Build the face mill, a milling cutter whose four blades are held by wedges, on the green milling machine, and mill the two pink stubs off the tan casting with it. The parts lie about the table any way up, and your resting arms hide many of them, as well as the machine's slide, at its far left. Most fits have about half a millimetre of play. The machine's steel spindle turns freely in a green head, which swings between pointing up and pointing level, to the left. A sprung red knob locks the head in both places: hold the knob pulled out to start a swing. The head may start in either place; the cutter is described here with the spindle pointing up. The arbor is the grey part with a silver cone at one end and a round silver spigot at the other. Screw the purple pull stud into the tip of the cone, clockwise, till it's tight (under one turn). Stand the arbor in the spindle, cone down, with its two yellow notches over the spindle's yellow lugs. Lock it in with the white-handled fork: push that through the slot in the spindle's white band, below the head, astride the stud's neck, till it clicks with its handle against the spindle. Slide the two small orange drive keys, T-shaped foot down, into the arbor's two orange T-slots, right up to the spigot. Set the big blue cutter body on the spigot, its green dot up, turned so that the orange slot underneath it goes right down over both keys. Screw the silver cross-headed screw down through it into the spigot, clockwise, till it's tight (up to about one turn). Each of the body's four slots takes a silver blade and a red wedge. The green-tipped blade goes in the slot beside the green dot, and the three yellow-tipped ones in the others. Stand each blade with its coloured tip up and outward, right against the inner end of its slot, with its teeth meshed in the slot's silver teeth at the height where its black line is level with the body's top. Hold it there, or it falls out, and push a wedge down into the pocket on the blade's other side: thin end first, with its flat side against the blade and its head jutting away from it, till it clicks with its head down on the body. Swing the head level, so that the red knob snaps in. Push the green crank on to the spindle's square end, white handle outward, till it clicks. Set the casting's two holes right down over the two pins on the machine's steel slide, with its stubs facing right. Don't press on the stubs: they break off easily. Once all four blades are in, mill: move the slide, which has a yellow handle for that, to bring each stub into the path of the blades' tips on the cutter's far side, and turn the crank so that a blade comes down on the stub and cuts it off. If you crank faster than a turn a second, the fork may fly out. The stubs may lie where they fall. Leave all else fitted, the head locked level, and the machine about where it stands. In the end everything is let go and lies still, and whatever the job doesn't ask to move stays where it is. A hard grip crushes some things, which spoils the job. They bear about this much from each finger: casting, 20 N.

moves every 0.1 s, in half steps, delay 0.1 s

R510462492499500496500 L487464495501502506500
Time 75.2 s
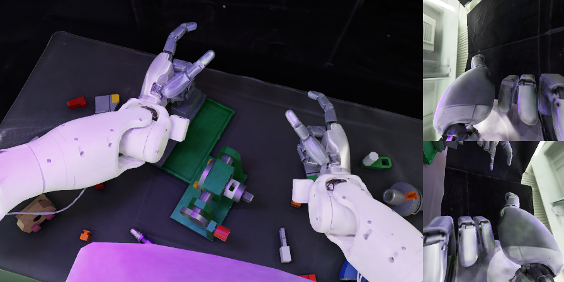C566 R545658337428487568447448433095e596620225 L498641361591478535474538589096e412610277

R521424483500498490500 L475428487503504512500
R527444484499498488500 L469448490503502512500
R525478484500500490500 L474482492500500510500e465494481
R521486485500500492500 L477494491500502510500e471502480
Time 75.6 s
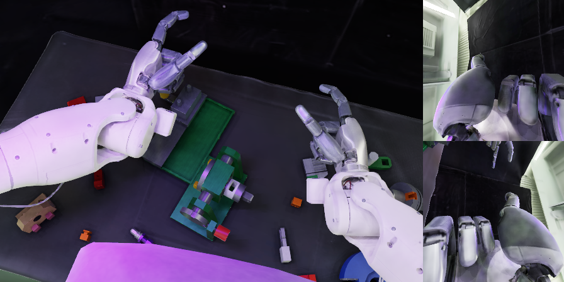C566 R549647334426492567445451433095e602613221 L493631359593484533474534590096e404603276

R519486485498498492500 L477498491500502508500
R519486485498498490500 L479494490502502508500
R521486485500498490500 L477494491502502510500
R521486485500500490500 L477492491500502510500
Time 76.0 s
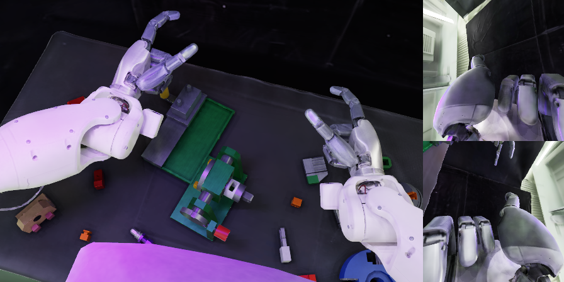C566 R553644330425498566442454432095e605609218 L489630356594490531473532591096e399602272

R512492491 L487494495499502506500
R514492491499500494500 L487496495501502506500e485502487
R517490484500498492500 L481498490502502508500e480498484
R521490483500498492500 L477500491500502508500
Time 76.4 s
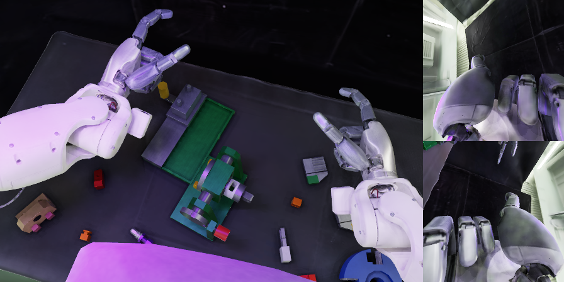C566 R556642327424502565440457432095e608605214 L485628355595495530473529592096e394599270

R521490485498498490500 L479496490500502510500
R521488485498498490500 L479496490502502510500
R521488483500498490500 L477496491502502510500
R521490483500498490500 L477496491500502510500
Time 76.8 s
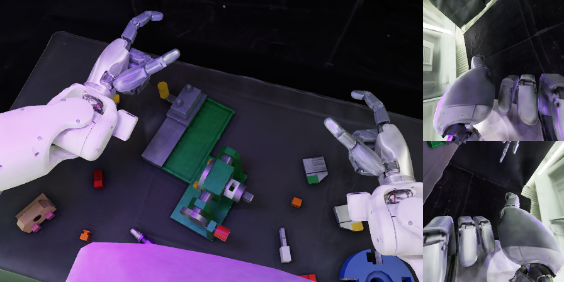C566 R560640324423508564439461431095e610602210 L481628353596502528472527592096e390596267

R514494491 L487498495
R514494491499500494500 L486498493501502504500
R517490484500498492500 L481498490502502508500
R521488483500498492500 L477496491500502510500
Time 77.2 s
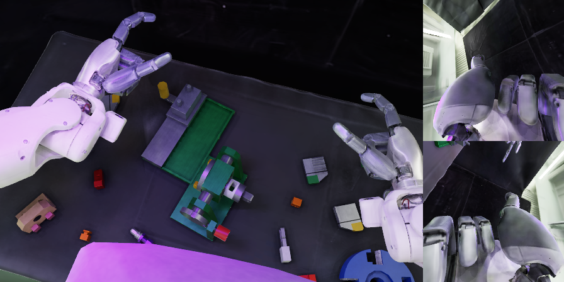C566 R563638321423513563437464431095e612599206 L477627351596507527472524593096e387594264

R521490485498498490500 L479496490500502510500
R521490485498498490500 L479496490502502510500
R521490483500500490500 L479496490502504508500
R521490483500500490500 L477496491500502508500
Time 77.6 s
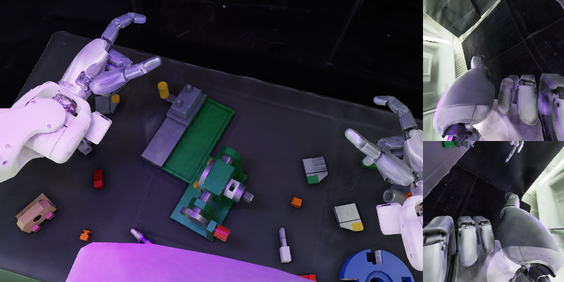C566 R568636318424519562436468430095e613596201 L473626349596513525473521594096e384591261

R512494491 L487498495499500506500
R512494491499498494500 L487498495501502506500
R517490484498498492500 L483498489502504508500
R523488483500500492500 L479496488500502510500
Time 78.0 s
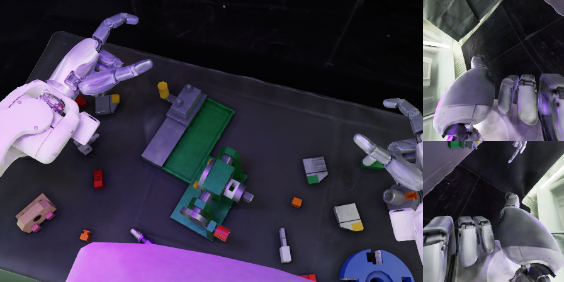C566 R571634315424523561435471430095e614594197 L469625347595518523473519594096e381589258

R521490483500498490500 L477496491500502510500
R521490483500498490500 L477496491502502508500
R521488485500498490500 L479498490502502508500
R521490485498498490500 L479498490500502510500
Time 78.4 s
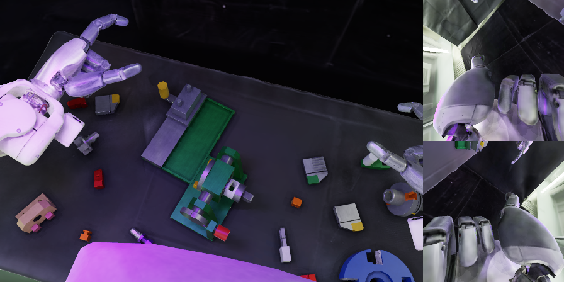C566 R575632311425529560434476429095e614592191 L465624345594525522474516595096e379586254

R512494491 L486498493499500506500
R512492489501500494500 L486498493501502506500
R517490484500498492500 L482498492502502508500
R521488485498498492500 L477496491500502508500
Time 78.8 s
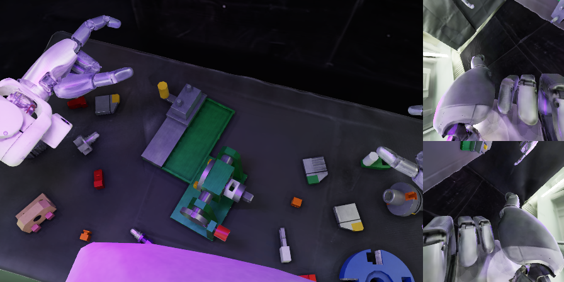C566 R578630309426533559434479428095e614591188 L462623343593529521474515596096e377585251

R521488485498500490500 L479496490500502510500
R521488483500500490500 L479496490502502510500
R521490483500498490500 L479496490502502508500
R521490483500498490500 L477496491502502510500
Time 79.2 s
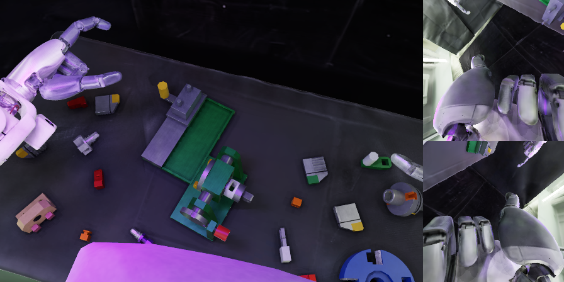C566 R582628305428539557433483428095e614589182 L457622341591536520475512596096e374583247

R514492491 L486498493501502506500
R512492491499500494500 L486498493499502504500
R517490486498498492500 L484496491500502508500
R521490483500498492500 L479496490502502510500
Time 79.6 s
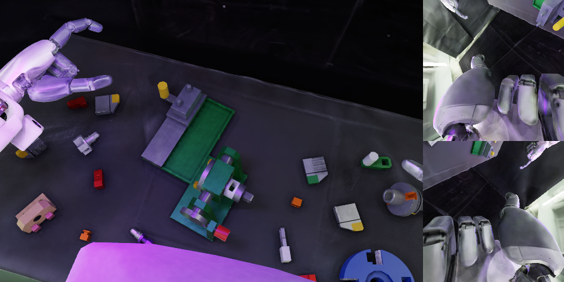C566 R585626302430544556433486427095e613588179 L453622339589541518476510597096e373582243

R521488483500498490500 L479496490502502510500
R521488483500498490500 L479496490500502510500
R521490485500498492500 L479496490500502508500
R517490486500498492500 L479496490502502508500
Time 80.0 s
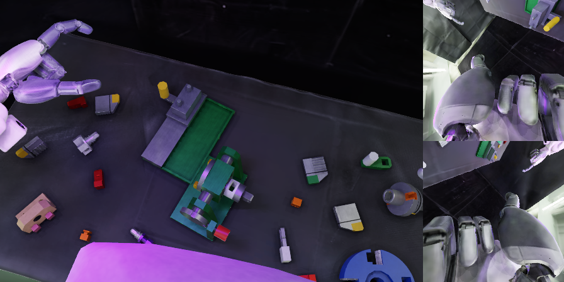C566 R590624298432549555433491426095e612587174 L449621337586547517477507597096e372581239

R512492489499500494500 L486498493
R512492491499500494500 L488498494501502504500
R514492489501500494500 L488496492501502506500
R514494489501500494500 L487496495501500506500
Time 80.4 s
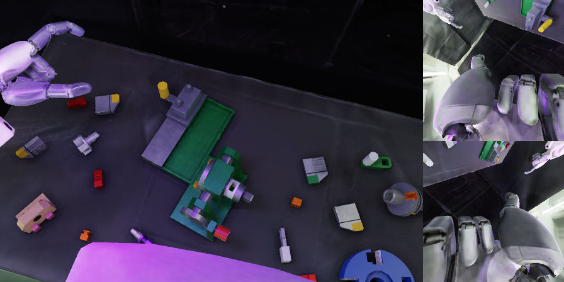C566 R593622296434552554434494426095e612587172 L446620336585551516478505597096e371581236

R510494492499498494500 L488498494499500506500
R510494492 L490498494499502506500
R511494493499500496500 L491498496
R509494494501500494500 L491500496500500502500
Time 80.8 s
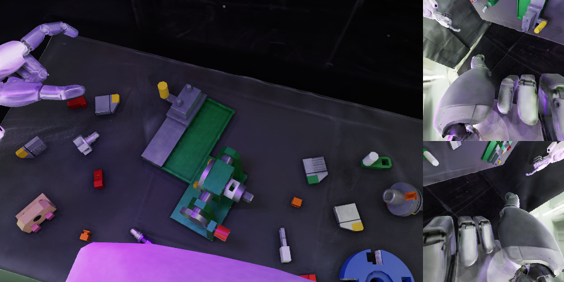C566 R595621294436555553434496425095e611587170 L443619335582554516479504598096e370580234

R507496494 L493500495501502504500
R507496494500498498500 L493498495
R507496494499498496500 L493498497
R505496495 L495498497501500504500
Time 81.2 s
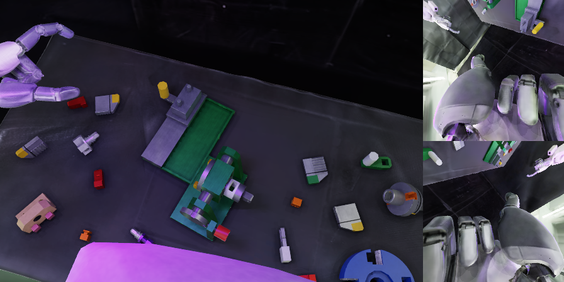C566 R596620293437557553434497425095e610586168 L442619334582556515479503598096e370580232

R505496497 L495498497
R505496497500500498500 L495500497
R505498495 L495500497500502502500
R505498495499500496500 L495500497
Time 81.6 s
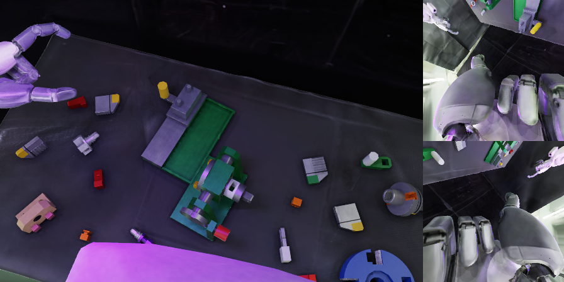C566 R597619292438558553435498424095e610586167 L440619333580557515479502598096e370580231

R505496497 L495500497500500502500
R505496497502500498500 L495500497
R507498496 L495498497500500502500
R505498497499500496500 L495498497501502504500
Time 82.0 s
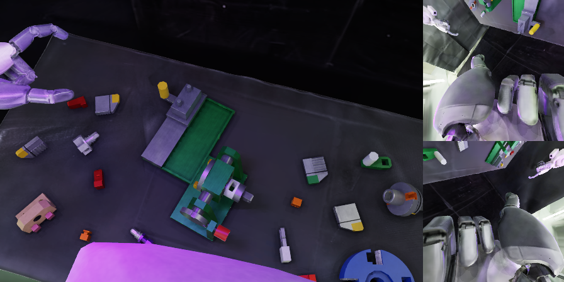C566 R598619291439559553435500424095e610586167 L439619333580558515480502598096e369580231

R505498495 L493500497
R503498497 L496500499
hold
hold
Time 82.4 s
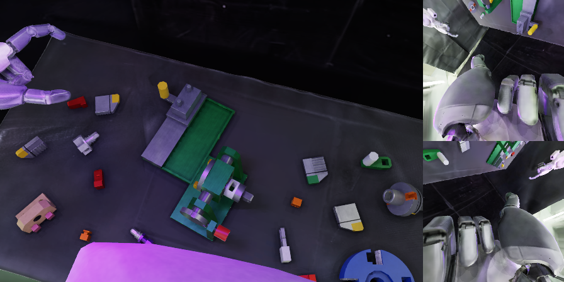C566 R599619290440560552435500424095e610586166 L438618332579560515481501598096e369579230

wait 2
R491504498498498502500 L509504496501504504500
R481512496495498505500 L517510492501506506500
R474516495493498506500 L520512489501506506500
R476516495493500506500 L518510490501506506500
R476514495493500506500 L519510492501508506500
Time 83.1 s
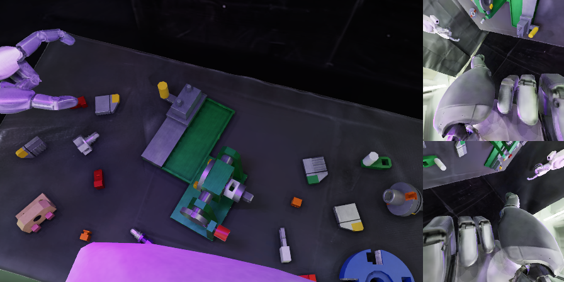C566 R595621290437560550436495424095e610586166 L442620331577562512485499599096e369580231

R477514497493498506500 L521512491501508506500
R477516497493498506500 L521510491501508504500
R483512496495500505500 L515508493501506504500
R483512496495500505460 L515508493501506504460
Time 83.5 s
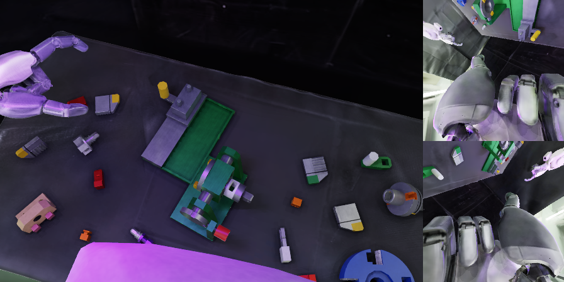C566 R591623289434560546437490423095e610586167 L445622329575565509490498599096e370580233

R479514497493500506460 L519510492501506506460
R477514497493500506470 L520512489501506506460
R477514497495500505486 L518512490501506506460
R477516497493498506495 L519512492501508506464
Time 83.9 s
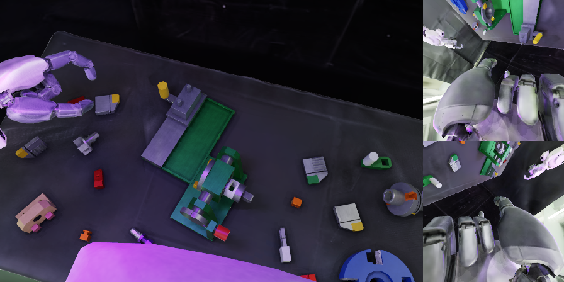C566 R586626288432559543437483424041e610586167 L449624327573568506495496600027e370580234

R476516495493498506500 L519510492501508506485
R476514495493500506500 L520510489503508505500
R483510498495500503500 L515508493501506504500
R483512498495500503500 L515508493501504504500
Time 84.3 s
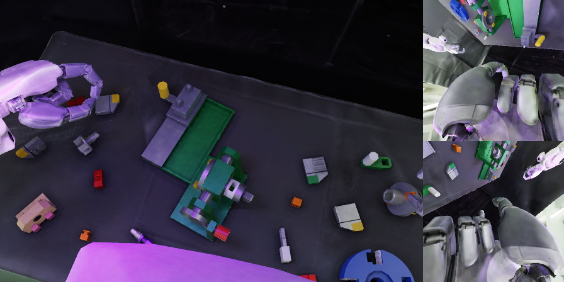C566 R581629287429558540439478424038e610586168 L453626325570571503501494600000e371580236

R479516497493500506500 L519510492501506504500
R476516495494498508500 L519512492501508504500
R476514495493498506500 L519512492501508506500
R476514495493500506500 L520512489501508506500
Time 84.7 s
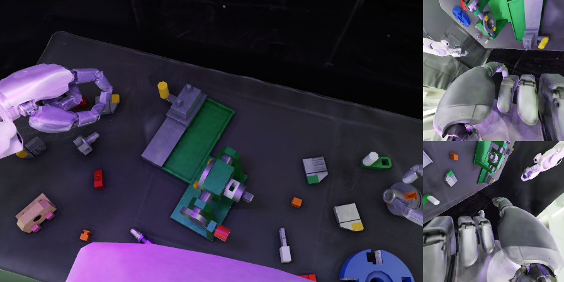C566 R577632286426557537441471425038e611586170 L457628324568573500507494600000e371581238

R477514497493500506500 L520510489503506505500
R477516497493498506500 L520510489501506506500
R483512498497500505500 L515508495501506504500
R483512496495500505500 L515508495501506504500
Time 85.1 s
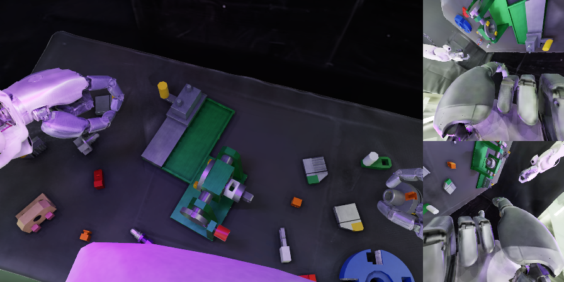C566 R572635286424555534442466426038e612587172 L461630322565576498512493599000e372581241

R478514495493500506500 L518510490501506506500
R476514495493498506500 L518512490501506506500
R477514497493498506500 L519512492501508506500
R476516495493500506500 L521512491501508506500
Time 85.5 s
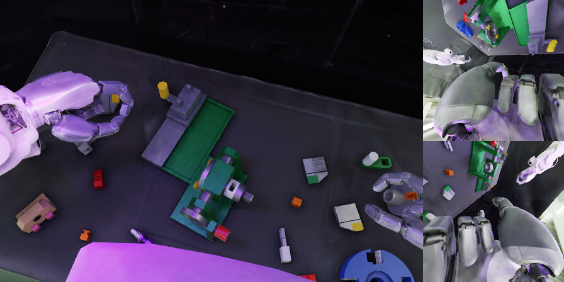C566 R567637285421554531445460427038e612587173 L465632320561579496517492598000e373582243

R476516495493500506500 L520510489501508506500
R477516497493500506500 L518510490501508506500
R481512498495500503500 L515508493503504503500
R483510496495498503500 L515508493503504503500
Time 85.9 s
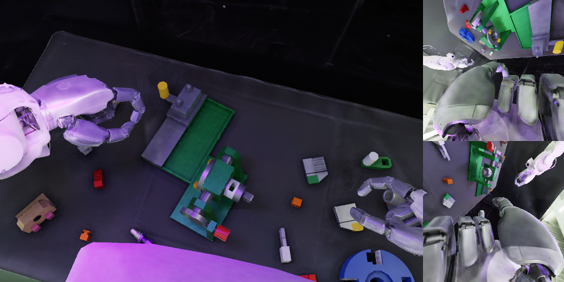C566 R562640284419552528446455429038e613588176 L469634318558581493523491597000e374583246

R479514497495498505500 L517510492501506506500
R476516495493500506500 L521512491501508506500
R476514495493500506500 L521510491501508506500
R476514495494498508500 L520510489501508506500
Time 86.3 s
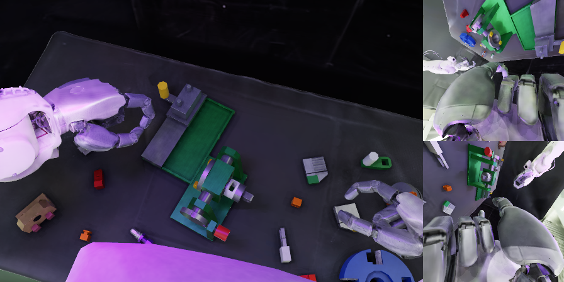C566 R558643283417550525449450430038e613589178 L472636316554584492528491595000e375583248

R474516495494498508500 L520510489501508506500
R477516497493500506500 L519512492501506506500
R483512498495500503500 L515508495
R483510496495500503500 L515508493501506504500
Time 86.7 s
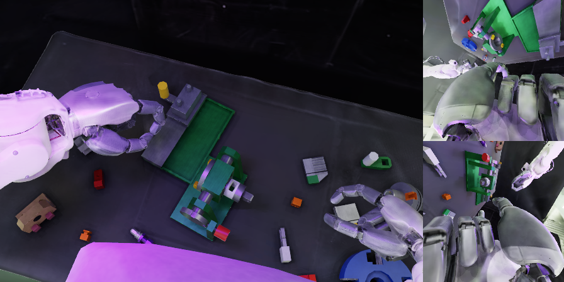C566 R553646283415547522452444432038e614590181 L476638314550586490533491594000e377584252

R478514495493500506500 L516510490501508506500
R476516495493498506500 L520510489501508506500
R477514497493498506500 L521510491503508505500
R477514497493500506500 L521510491503508505500
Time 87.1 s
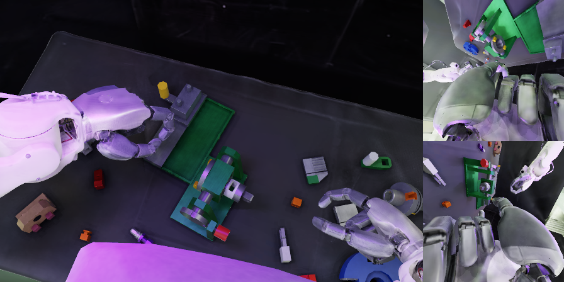C566 R549648282413545519454440434038e614591183 L479640313547588489538492592000e378585254

R476516495493500506500 L518510490501506506500
R476516495493500506500 L518510490501506506500
R483512496495500503500 L515508493501506504500
R483512496495500505500 L515508495501506504500
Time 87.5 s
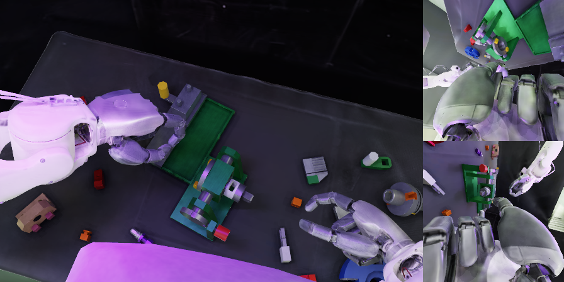C566 R544651281411542517457435437038e614592187 L484642310542590488544492589000e381585258

R479514497493498506500 L519510492501506504500
R477514497493498506500 L520510489501506506500
R474516495493500506500 L520512489503508505500
R476516495493500506500 L521510491503508505500
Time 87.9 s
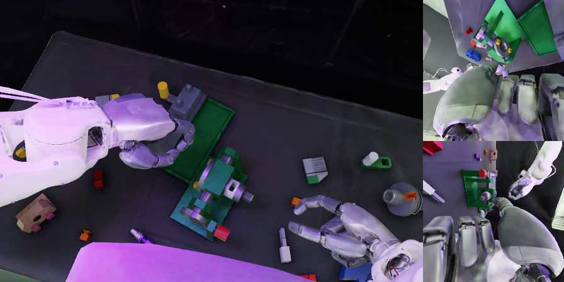C566 R539654280409539514461430440038e614594190 L488644309538591487548492587000e383586261

R476514495493498506500 L521510491501508506500
R476514495493498506500 L519510492501508506500
R483512496495500503500 L515508493501506504500
R483512498495500503500 L515508493501504504500
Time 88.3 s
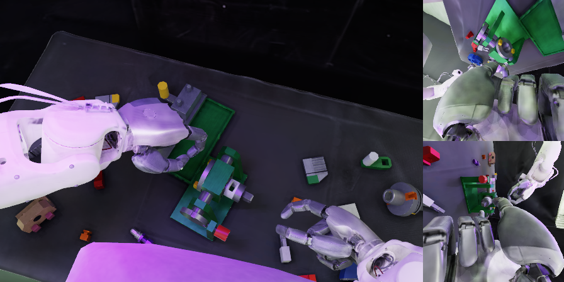C566 R534657279408536511464426443038e614596194 L492646307534593486554493584000e386587265

R479514497493500506500 L517510492501506506500
R476516495493500506500 L521510491503508505500
R474516495493498506500 L520510489503508505500
R476514495493498506500 L518510490501506506500
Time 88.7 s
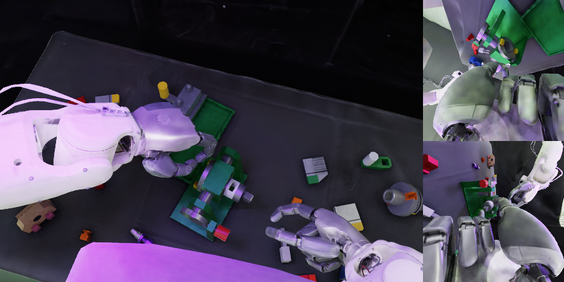C566 R530660279406533509467422447038e613598198 L495648305529595486558494581000e389587268

R476514495495500505500 L521510491501506506500
R476514495495500505500 L521510491501508506500
R481512496495500505500 L515508493501506504500
R481510498495500505500 L515508493503506503500
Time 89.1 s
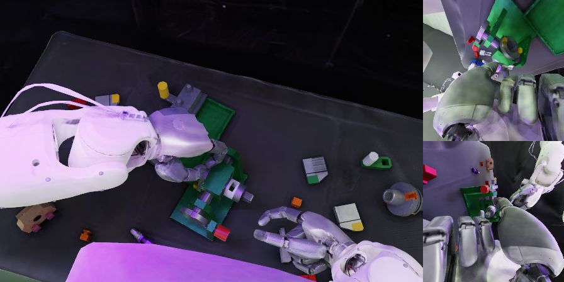C566 R525663278405530507471419449038e612600201 L499650303525596485562496578000e393588271

R477512497495500503500 L519510492503506505500
R475514497495500503500 L520510489501506506500
R475514497495498503500 L520510489501508506500
R477512497497498503500 L519512492501508506500
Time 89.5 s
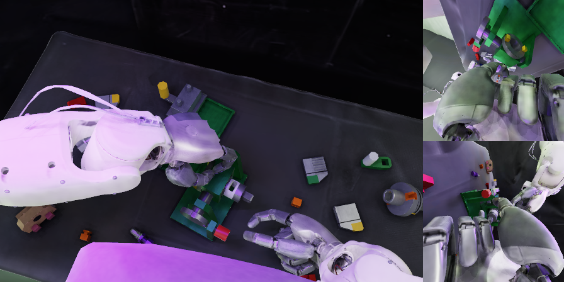C566 R520665277404527506473416452038e611602205 L503652301520597486566497575000e397589274

R477512497495500505500 L519510492501508506500
R479512497495500505500 L518508490501506504500
R481510498e494502520 L516508490503506503500
R489506498e497496515 L513512493503506503500
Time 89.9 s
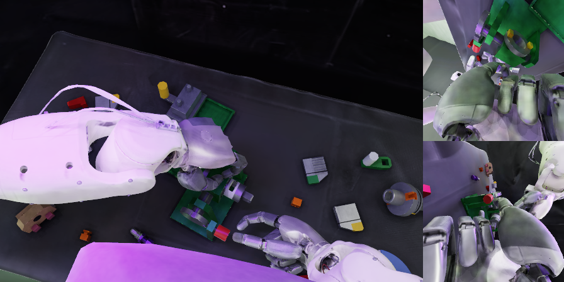C566 R515668277403525504476414455038e610605208 L507654299516598486570499571000e401589277

L511512495
L509512496500504502500
L509512496
L509510494501502504500
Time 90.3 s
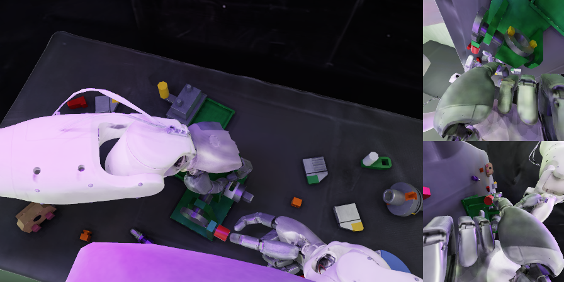C566 R514668277403525504476414455038e610604210 L509656299514598487572499569000e404590279

L507508496
L505508497500502502500
L505508497
L505506497500504502500
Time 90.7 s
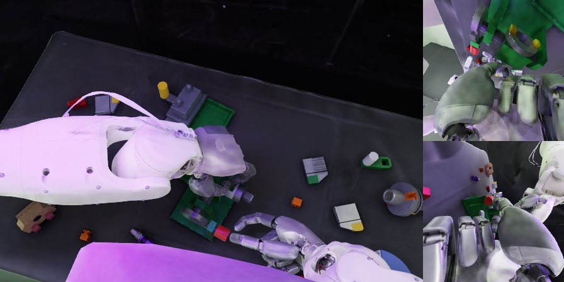C566 R514668277403525504476414455038e610604210 L511658298511598487573501568000e406590280

L506506499
L505506497
L503506497
L504506499500502502500
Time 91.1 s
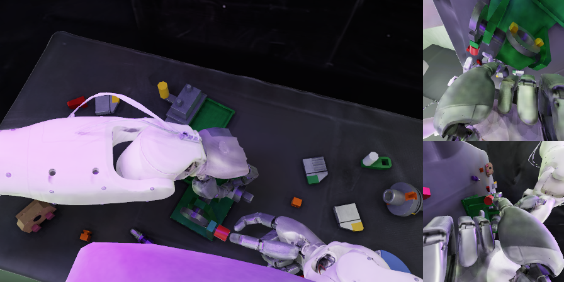C566 R514668277403525505476414455038e610604210 L512659297510599487575501567000e407591280

L506506499
L505504497
L503504497
L503506497500502502500
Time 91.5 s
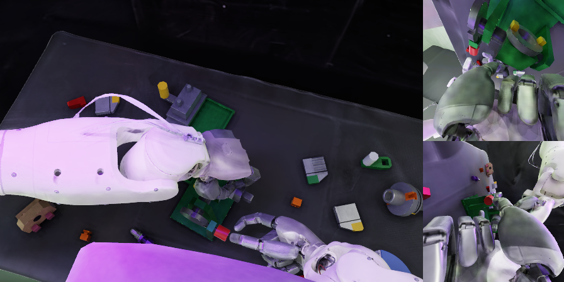C566 R514668277403525505476414455038e610604210 L512661297509599487575502566000e409591281

L506506499
L505506497
L503504497
hold
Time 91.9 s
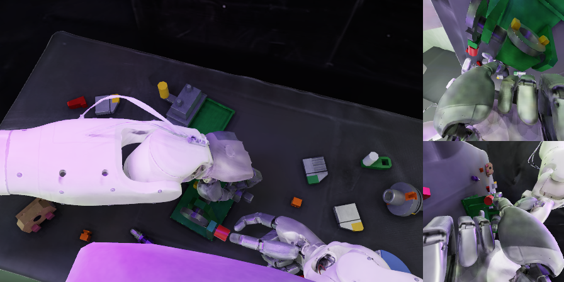C566 R514668277403525505476414455038e610604210 L513662296508599487576502565000e410591282

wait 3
R494498501
R488496501
R488496501
R490498500
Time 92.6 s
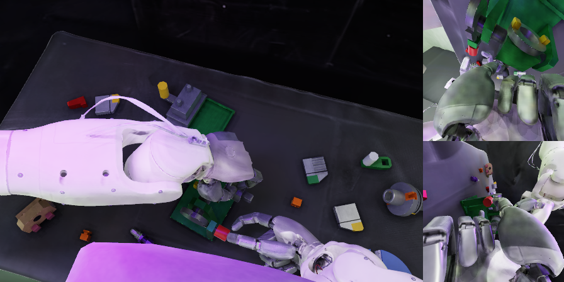C566 R513668277403525505476414455038e609605211 L514662296508599487576502565000e410592282

R490498500
R492498500
R494500501
R494502501
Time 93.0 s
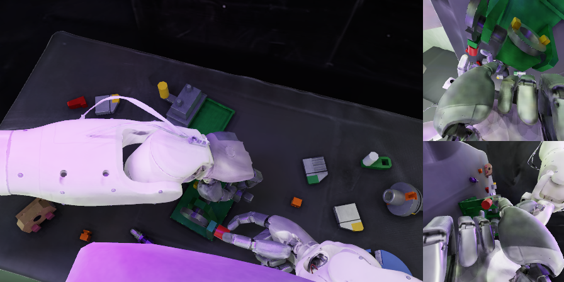C566 R511667277403525505476414455038e609605212 L514662296508599487576502565000e410592282

R492504500
R492504500
R494502501
R494502501
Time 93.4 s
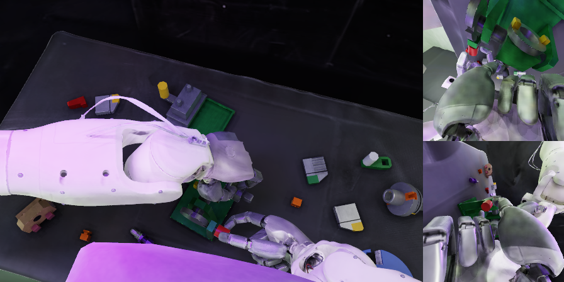C566 R509668277403524505476414455038e608606213 L514662296508599487576502565000e410592282

R494502499
R494502499
R496502499
R496502501
